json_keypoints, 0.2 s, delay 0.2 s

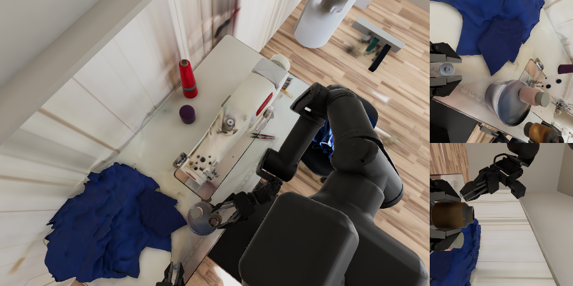R 167 46 164, 41 91 5, 91 -41 -1, 40. L 182 252 114, 38 -52 -77, -80 -60 1, 20. Camera 202 12 951, 15 -21 -97, -80 -60 0
{"right": {"points": [117.8, -63.3, 158.4, 140.4, 58.1, 164.4, 194.6, 33.4, 164.1]}, "left": {"points": [136.5, 314.1, 205.9, 166.5, 240.4, 113.9, 198.1, 264.2, 113.7]}}

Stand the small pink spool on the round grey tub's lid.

{"right": {"points": [121.2, -55.0, 132.4, 151.8, 62.1, 150.6, 195.8, 40.4, 150.4]}, "left": {"points": [136.4, 314.3, 205.7, 171.5, 244.3, 113.7, 193.0, 260.5, 113.5]}}
